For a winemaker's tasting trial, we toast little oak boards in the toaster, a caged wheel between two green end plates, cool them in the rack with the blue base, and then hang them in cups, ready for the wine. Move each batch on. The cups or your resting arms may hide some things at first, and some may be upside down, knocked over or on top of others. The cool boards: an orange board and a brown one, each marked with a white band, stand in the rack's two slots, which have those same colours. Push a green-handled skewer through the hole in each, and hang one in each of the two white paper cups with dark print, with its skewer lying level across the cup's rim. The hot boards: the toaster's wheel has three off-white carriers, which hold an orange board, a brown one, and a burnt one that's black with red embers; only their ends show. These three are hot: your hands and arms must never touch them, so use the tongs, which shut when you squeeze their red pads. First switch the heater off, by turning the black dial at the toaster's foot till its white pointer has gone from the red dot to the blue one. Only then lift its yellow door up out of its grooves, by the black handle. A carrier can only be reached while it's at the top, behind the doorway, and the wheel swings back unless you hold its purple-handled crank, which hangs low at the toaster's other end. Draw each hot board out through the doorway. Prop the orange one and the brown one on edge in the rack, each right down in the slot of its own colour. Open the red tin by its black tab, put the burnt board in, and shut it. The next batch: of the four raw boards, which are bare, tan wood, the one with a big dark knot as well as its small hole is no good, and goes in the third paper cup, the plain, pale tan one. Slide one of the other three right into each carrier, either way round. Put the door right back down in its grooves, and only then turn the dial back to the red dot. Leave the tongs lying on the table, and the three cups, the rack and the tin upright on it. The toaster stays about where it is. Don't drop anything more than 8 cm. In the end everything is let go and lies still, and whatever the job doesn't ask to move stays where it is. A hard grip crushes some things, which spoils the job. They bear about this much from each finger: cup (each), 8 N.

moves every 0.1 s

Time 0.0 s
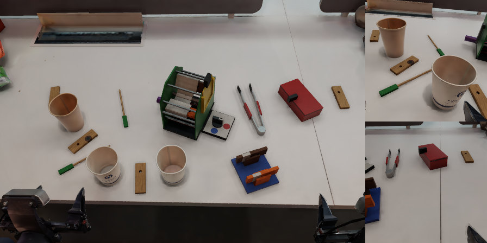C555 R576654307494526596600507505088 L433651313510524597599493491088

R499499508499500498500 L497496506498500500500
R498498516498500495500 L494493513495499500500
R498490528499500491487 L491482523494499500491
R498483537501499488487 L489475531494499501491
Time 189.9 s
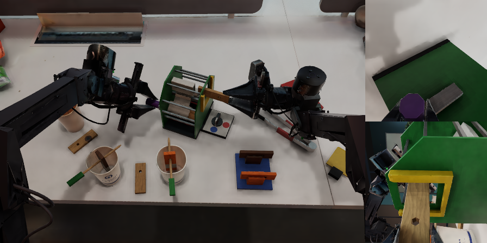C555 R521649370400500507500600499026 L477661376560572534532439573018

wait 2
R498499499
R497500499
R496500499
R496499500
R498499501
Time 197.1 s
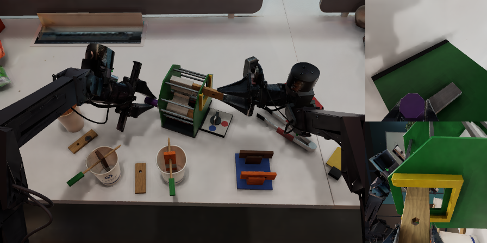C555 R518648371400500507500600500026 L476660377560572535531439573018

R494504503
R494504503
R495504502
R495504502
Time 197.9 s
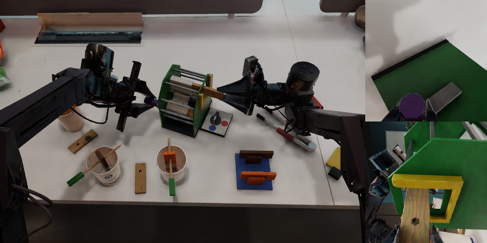C555 R518648371400499506500600501026 L476660377560572535531439573018

R496503502
R496503502
R496503502
R496503502
R496503502
R496503502
R496503502
R496503502
R496503502
R498504501
R499506501
R500507501
R502508500
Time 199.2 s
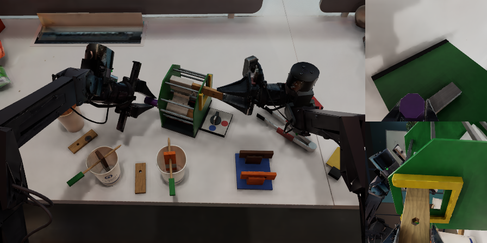C555 R518648371400499506499600502026 L476660377560572535531439573018

R501507500497501500490
R501507501497501500490
R501505501497501500490
R501504501497501500490
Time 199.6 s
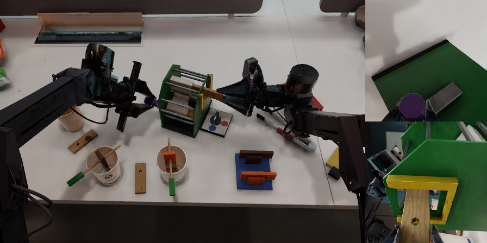C555 R517650371400499507499600501026 L476660377560572535531439573018

R501503500
R506502498
R506502498
R504501498
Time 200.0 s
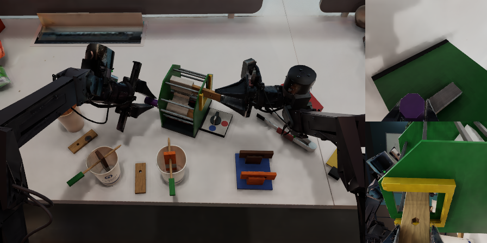C555 R517650371400499508499600500026 L476660377560572535531439573018

R503501498
R501501498
hold
hold
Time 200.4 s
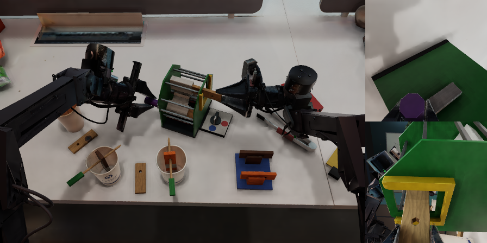C555 R517650371400499507499600500026 L476660377560572535531439573018

hold
R496500501
R491500503
R489499505
R487499506
R488500506
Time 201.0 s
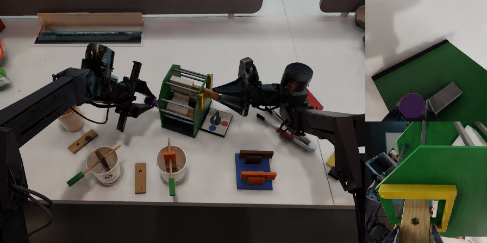C555 R515650372400499506499600498026 L476660377560572535531439573018

R491500504
R491499504
R490499505
R489499505
